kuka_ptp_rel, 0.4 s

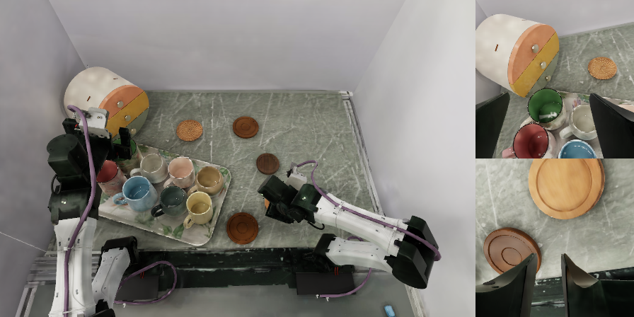R joints 54 61 40 -51 20 71, 141 -154 87, 45 3 -89, -30 -94 -18, 27. L joints 8 41 53 -21 11 12, 283 320 332, 99 -5 -15, -8 -98 -16, 92. Camera -177 5 958, 51 -4 -86, -2 -100 4

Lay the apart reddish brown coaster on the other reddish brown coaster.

R: PTP_REL {A1 11.50, A2 7.08, A3 2.81, A4 -1.58, A5 2.47, A6 13.70}
R: GRIP(26.9)
